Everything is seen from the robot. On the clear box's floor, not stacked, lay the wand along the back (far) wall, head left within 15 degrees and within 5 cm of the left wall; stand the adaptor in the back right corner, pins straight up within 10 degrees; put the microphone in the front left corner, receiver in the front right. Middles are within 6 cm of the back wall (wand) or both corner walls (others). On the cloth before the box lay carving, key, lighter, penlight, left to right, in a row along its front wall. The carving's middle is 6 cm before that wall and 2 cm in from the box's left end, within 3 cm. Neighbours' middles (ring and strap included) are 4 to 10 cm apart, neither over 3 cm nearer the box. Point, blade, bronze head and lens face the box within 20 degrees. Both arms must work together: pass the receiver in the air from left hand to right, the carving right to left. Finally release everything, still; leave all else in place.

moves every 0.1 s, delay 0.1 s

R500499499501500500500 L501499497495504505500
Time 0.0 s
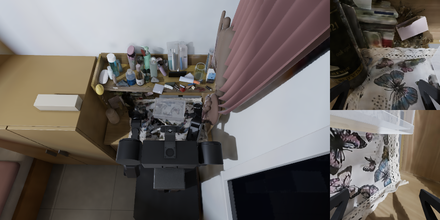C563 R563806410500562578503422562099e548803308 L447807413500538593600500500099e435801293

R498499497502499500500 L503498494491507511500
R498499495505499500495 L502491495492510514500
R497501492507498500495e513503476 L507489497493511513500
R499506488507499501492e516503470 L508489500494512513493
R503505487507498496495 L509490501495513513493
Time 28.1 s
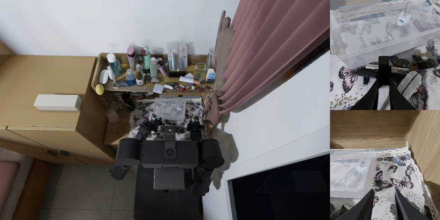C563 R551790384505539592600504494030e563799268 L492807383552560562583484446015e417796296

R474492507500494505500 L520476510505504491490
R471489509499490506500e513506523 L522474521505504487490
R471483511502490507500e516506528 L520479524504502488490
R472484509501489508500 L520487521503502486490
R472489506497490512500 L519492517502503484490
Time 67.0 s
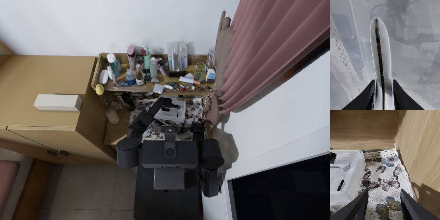C563 R561792381512536592599500488045e580795267 L500823425487594532487530406038e445776364

L498496504
L499495504
L500496503
L500498501
hold
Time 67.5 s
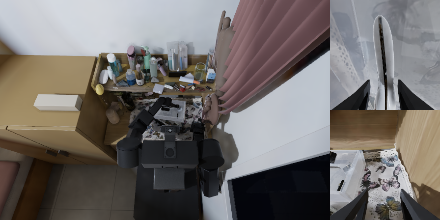C563 R561792381512536592599500488045e580795267 L500821426488594532487531406039e445775365

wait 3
L500487499
L501476498
L503460495503498496500
L502450490504496492500
L480456489509498499500
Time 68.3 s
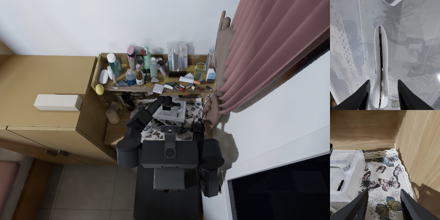C563 R561792381512536592599500488045e580795267 L501810422491595530494529405039e438770368

L480471477506497494500e452470503
L490485465503498491500e462490490
L490491461503498491494
L489494461502495489494
L489502461499495489500e468506476
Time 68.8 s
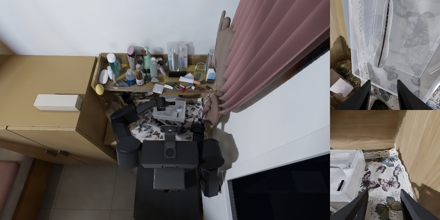C563 R561792381512536592599500488045e580795267 L490800410500593536512536407033e415758368

L488504462498492489500e470502478
L486501463499490491500
L494501469499494492500
L499510466495493493494e489507485
L498509471495486492494e491504489
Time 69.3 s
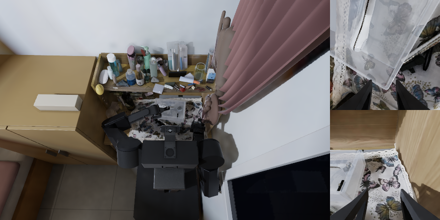C563 R561792381512536592599500488045e580795267 L484802399506594534533531411031e405761359

L496513470493487494494
L498515473492487494500
L501513479494492496500
L501510487495491496500e499499501
L501508493496488495500e500494505
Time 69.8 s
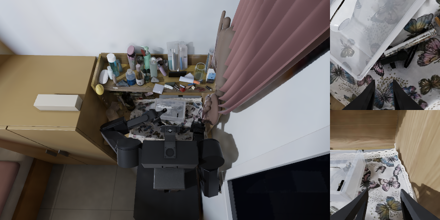C563 R561792381512536592599500488045e580795267 L482807390507596527556518419025e403764355

L498509492496493499500
L499506495496492497500
L500508495496491496500e500498502
L501510495496490496500e501496504
L499509494496495499500
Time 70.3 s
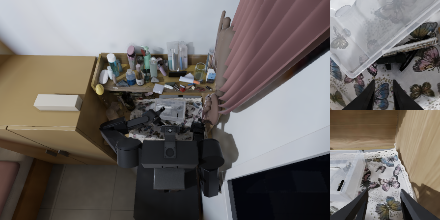C563 R561792381512536592599500488045e580795267 L481811388508597521569510429025e403763356

L499505500497492497500
L499507502497488495500
L500509500497489495500e501498503
L500510496496493498500e501496504
L498505497
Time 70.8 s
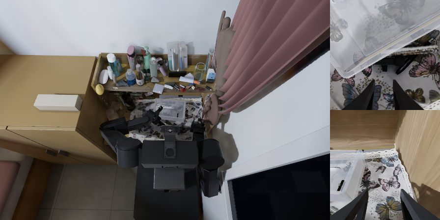C563 R561792381512536592599500488045e580795267 L482814386511598517579502438025e404762356

L499499504
L499500504
L499500503
L499500503
L499500503
hold
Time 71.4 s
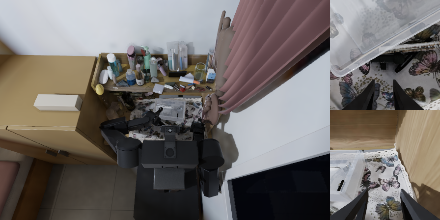C563 R561792381512536592599500488045e580795267 L481814387510598517579503439025e404762357

hold
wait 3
L501503500
L501506501
L501509500
L501510498e501493507
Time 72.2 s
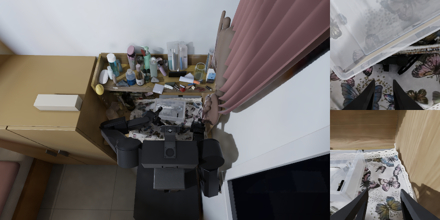C563 R561792381512536592599500488045e580795267 L480815389509598519580504440025e404761357

L502509497e502491509
L500509497499502501500
L500509499
L500511496
L501513494e503498504
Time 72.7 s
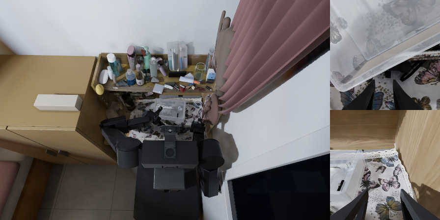C563 R561792381512536592599500488045e580795267 L481817391510597521580504441025e404759359

L501513494e503496506
L500511495498502502500
L501508499
L502510497
L503511495
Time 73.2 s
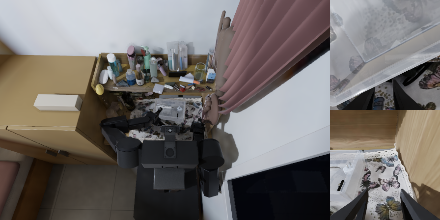C563 R561792381512536592599500488045e580795267 L481821391510598520580504440025e405759360

L503510494
L503511493
L503512493
L504511492
L500500500500500500500
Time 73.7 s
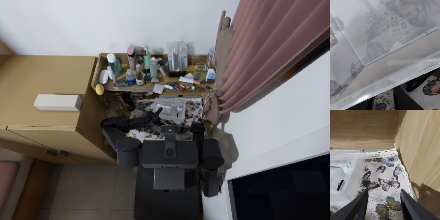C563 R561792381512536592599500488045e580795267 L481822392510597521580505440025e405759361

L500500500
hold
L501502497
L500502497
L500501497
L500501498499500500475
L501501498500500500475
L500501498500500500489
L500501498
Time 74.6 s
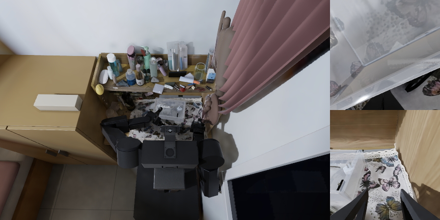C563 R561792381512536592599500488045e580795267 L481823392510597521580505441000e405759361

L500501498
L501501498
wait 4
L500491494499501500514
L500484490498501500513
L503478488499502498523
L501475492500502498513
L499482497500501499507
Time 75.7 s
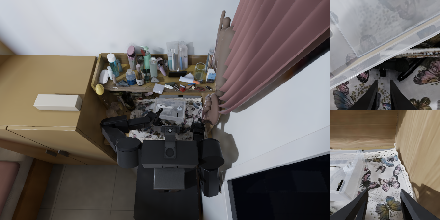C563 R561792381512536592599500488045e580795267 L481818387510598517580503440023e405758361

L501489502e498490505
L501494502e499492505
L500494502
L500495500
L500496500
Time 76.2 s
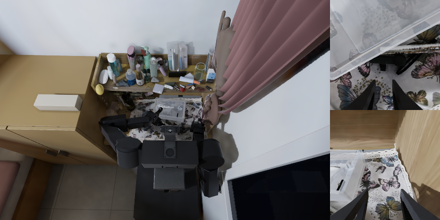C563 R561792381512536592599500488045e580795267 L481816387510598517579502439023e404756362

L500497501
L500497502
L500498501
hold
hold
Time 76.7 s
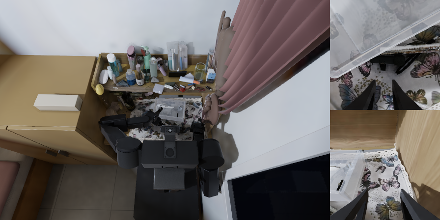C563 R561792381512536592599500488045e580795267 L481815388511598517579502439023e404755362

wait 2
L501503501
L501506501
L501509502
L501511501
L498512501e504499504
L498513502e504498504
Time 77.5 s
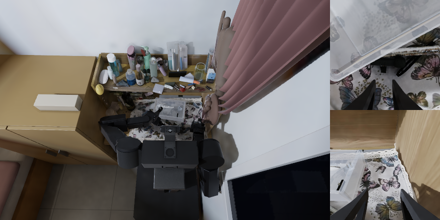C563 R561792381512536592599500488045e580795267 L482817388512598518579501439023e404755362

L497512504
L498510508
L500512505
L501511503
L501512501
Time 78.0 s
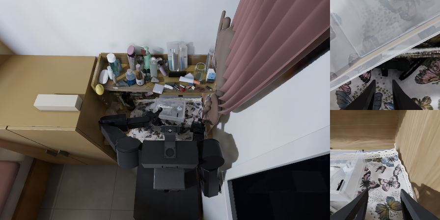C563 R561792381512536592599500488045e580795267 L481819389511598519579502439023e405755363

L501513501
L501515500
L501516499
L501517497
L500518496
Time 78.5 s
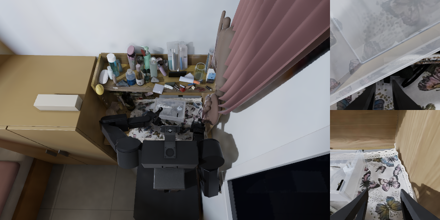C563 R561792381512536592599500488045e580795267 L481821391511597520579503439023e405756363

L501515495
L500512495
L501510496
L501509496
L501509496498500501476
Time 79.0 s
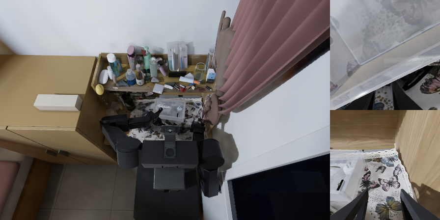C563 R561792381512536592599500488045e580795267 L481823391511597520579503439023e406756363

L501509496498500501476
L500507496498500501489
L499505498
hold
hold
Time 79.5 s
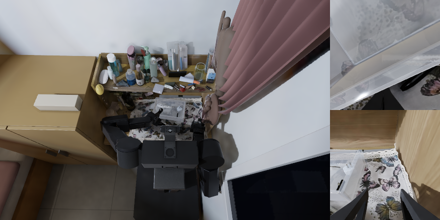C563 R561792381512536592599500488045e580795267 L482825390510598518579503439000e406757363

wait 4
L501490496500505499514
L501480493501511499507
L503475495502517498506
L503473500504520498500
L503477504505519498500
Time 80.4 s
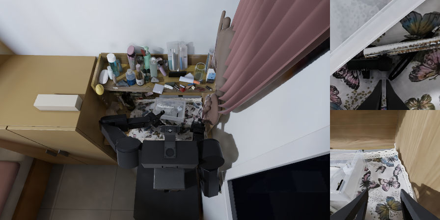C563 R561792381512536592599500488045e580795267 L484820386516598513561501421005e404753364

L505481501505520497500
L503484500505520497500
L502483502505519498500
L502484503506519498500
L504485505507519497500e495487502
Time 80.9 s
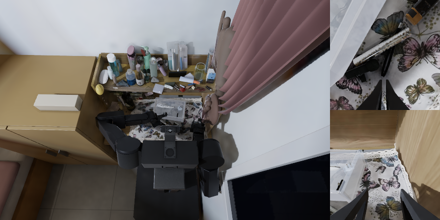C563 R561792381512536592599500488045e580795267 L488816383526596510532501405005e402746366

L501488505507518498505e495489501
L501489507507517498505
L501488511508517498500
L500488512508517498500
L500491509508517498500
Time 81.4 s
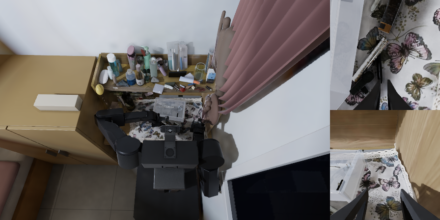C563 R561792381512536592599500488045e580795267 L492813381535593507496509400009e402742368

L501492509509517498500
L502492508509517498505
L502491508509517498504
L503491507509517498500
L505490507509517497500
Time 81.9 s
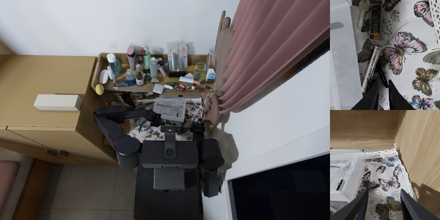C563 R561792381512536592599500488045e580795267 L493811381542590505465522409013e402738370

L506490506509518497500e502494503
L505490507510517497500e501495502
L508488508510516495506
L508489505510517495506
L508487506511517495507
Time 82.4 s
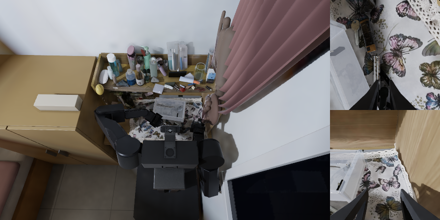C563 R561792381512536592599500488045e580795267 L497810381551586502439538431019e404735371

L508486503511518496500
L509486500510519496507
L510485496510520495505
L507485495508520496514
L504484494506520497512
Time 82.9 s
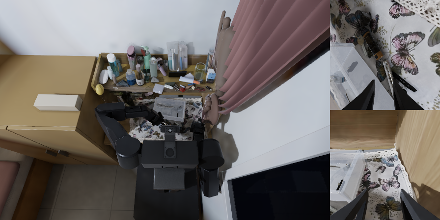C563 R561792381512536592599500488045e580795267 L499807380556583497425549456030e405733373

L504486498505512498507
L503489500503504499500
L503492498
L503492498
L503492498
L503492498502502499500
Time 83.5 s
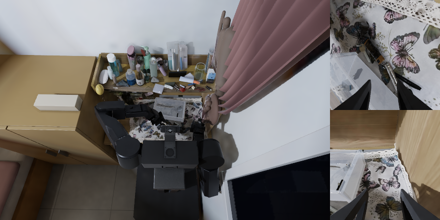C563 R561792381512536592599500488045e580795267 L499805379557582494422551465037e405730374

L502493500
L501496501
hold
hold
hold
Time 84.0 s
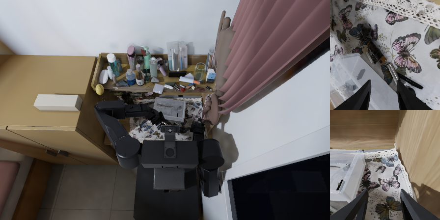C563 R561792381512536592599500488045e579795267 L500804379557582494422552466037e405729374

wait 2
R492507497496500502500e496502500
R473524490487498505500e484505500
R447539481479496509500e470508500
R421546472475494513500e458510501
R420538471477492513500e460508501
R441523478485493509500e472505500
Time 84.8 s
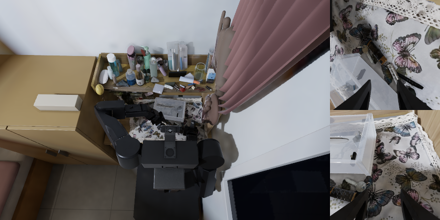C563 R541808372502567575599509490045e570797268 L500804379557582494422552466037e405729374

R470508490494496504500e486502500
R485502496498498502500
R489500498
R489500498
R490500498
R490500498
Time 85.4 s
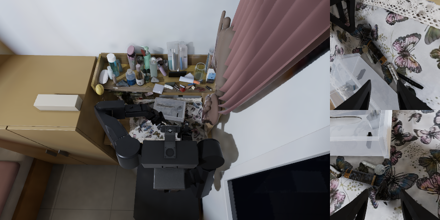C563 R535810370498570571599512491045e565798268 L500804379557582494422552466037e405729374

R491500498
R495500499
R497500499
hold
hold
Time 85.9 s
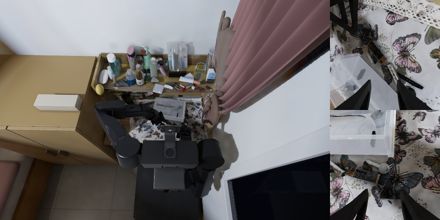C563 R533811369497570571599512492045e565798268 L500804379557582494422552466037e405729374

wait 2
R500503500500499500500
R500506499500498500500
R501509498500497500500
R502510498499496499500
R505509498499497498500
R504508500500498499500
R504509500e514499502
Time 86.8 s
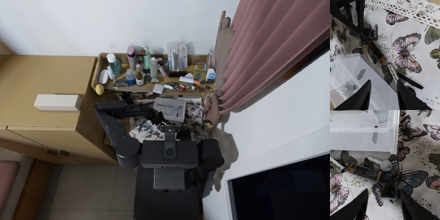C563 R532814369494570571599513495045e567798267 L500804379557582494422552466037e405729374

R505511499499498499500e515498502
R503510499500497499500
R503507501
R504508500499498499500
R504509500
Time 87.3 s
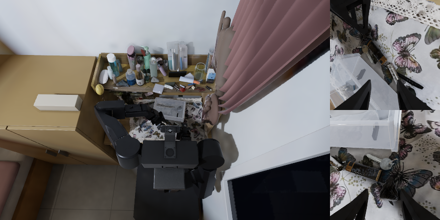C563 R532817369492570571599514498045e569798267 L500804379557582494422552466037e405729374

R505509501
R505509501
R505507501
R506507501500499499500
R506508501
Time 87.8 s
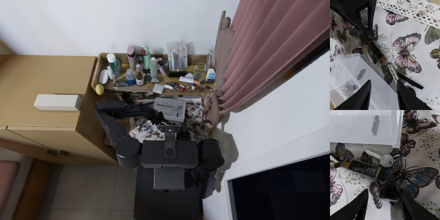C563 R531820369491570571599514499045e570797267 L500804379557582494422552466037e405729374

R507507501
R507504501
R507501501
R507500501
R507500501
R507500501501500499471
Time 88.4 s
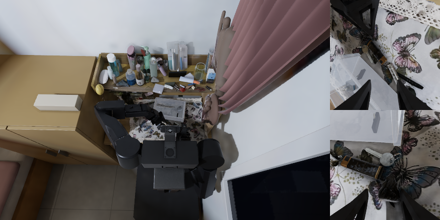C563 R531822369491570570599513500045e571797267 L500804379557582494422552466037e405729374

R506499502501500499471
R505500501500501499482
R505499501500501500490
R504499501500501500490
R503499501500501500490
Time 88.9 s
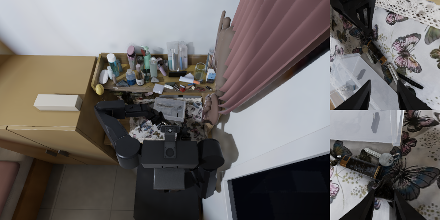C563 R532822369491570571599513500027e572797267 L500804379557582494422552466037e405729374

R502500501
R502500501
R502500501
R502499501
R502499501
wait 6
R501496501
R501492501
R501483502
R500474502
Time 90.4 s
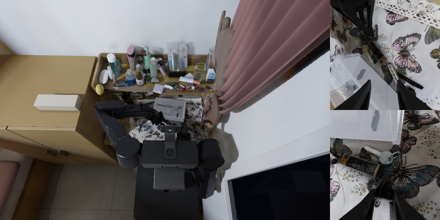C563 R532821368491572568599512500027e572797269 L500804379557582494422552466037e406729375

R495468507502495500490 L502499500494504499500
R488468511502490500490 L504498501489507497500
R480471521503488498490 L506500514490506498500
R473477522501488497490 L506502520489505499500
R465482517503489503490 L507502520493503498500
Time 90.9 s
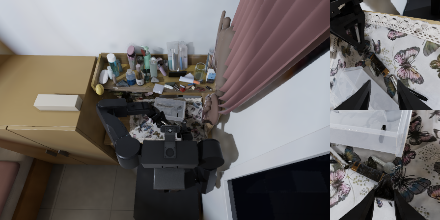C563 R531810374488575565599508509027e573799276 L503801376559575470420550468037e409727377

R458486508505490509490 L507503519498500498500
R464495498501492508490 L502504513
R466499494500493504490 L500504511500499501500
R466499494501493503490 L499503510
R465498494501493503490 L498504511
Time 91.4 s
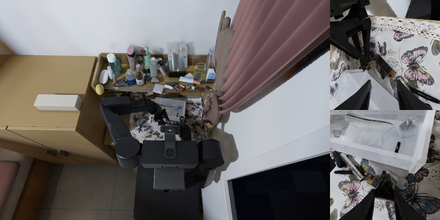C563 R523806377478570568598514517027e571801282 L506801380560572466420551468037e413727380

R470498494501494502490 L498503511
R474498495501494501490 L498503510501499502500
R474499495501493502490 L499503509500500501500
R474499497502492502490 L499503509
R474499497502491502490 L498505510500499501500
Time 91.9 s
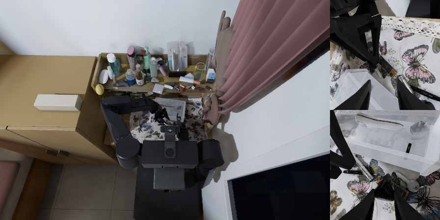C563 R518806377475568569597514520027e569802283 L506801381560572465420551469037e415726380

R474499496502491502490 L498504510499500501500
R476499495502492502490 L499503510
R480500494500493501490 L499503510
R483501495500494501490 L498503508
R484500495501495501490 L498503507
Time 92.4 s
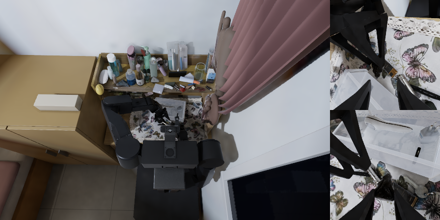C563 R515806378471566569595516525027e569802284 L506801382559572464419550469037e416726381

R485501494500495500490 L498502505
R485501494500495500490 L499501503
R485500494500495500490 L499501502
R490500496500497500490
R494499499
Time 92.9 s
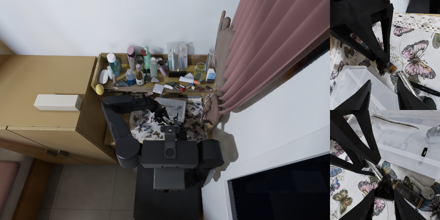C563 R512806377468566568594516528027e569802284 L506802383559573465419550468037e416726381

R497500499
hold
hold
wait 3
L505505497
L510509495
